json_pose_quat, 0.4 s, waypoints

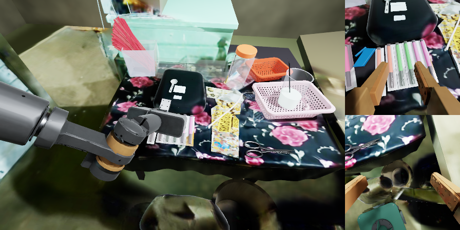R 448 -478 161, 48 -10 -87, -35 -93 -8, 72. L 683 10 127, 68 -19 -71, -27 -96 0, 27. Base. Head 0 52. Camera 341 -4 545, 64 0 -77, -1 -100 0
{"right": {"position": [0.448, -0.478, 0.161], "rotation": [0.004, 0.951, -0.182, 0.251], "gripper": 0.072}, "left": {"position": [0.683, 0.010, 0.127], "rotation": [0.051, 0.915, -0.128, 0.380], "gripper": 0.027}, "base": [0.000, 0.000, 0.000], "head": [0.000, 0.901]}

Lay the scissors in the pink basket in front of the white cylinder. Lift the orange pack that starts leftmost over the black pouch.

{"right": {"rotation": [-0.004, 0.952, -0.181, 0.248]}, "left": {"position": [0.683, 0.010, 0.128], "rotation": [0.051, 0.915, -0.127, 0.380], "gripper": 0.028}, "base": [0.000, -0.006, 0.040], "head": [0.000, 0.899]}
